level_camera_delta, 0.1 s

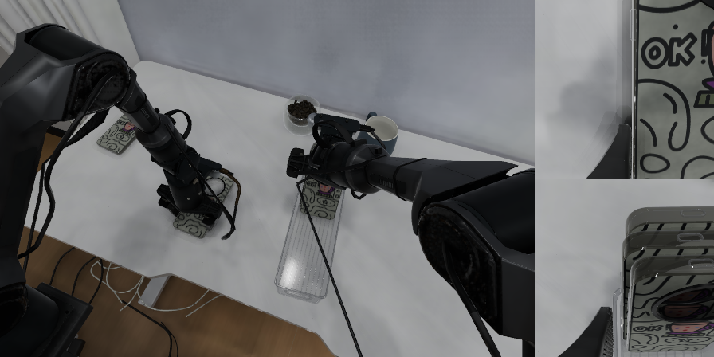R 120 572 389, 13 86 50, 97 1 -26, 98. L -165 699 350, -2 100 -5, 92 0 -39, 80. Camera 713, 0 84 54, 100 0 0

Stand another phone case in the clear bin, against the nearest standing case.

R500496500501500500501 L500498500500500500490
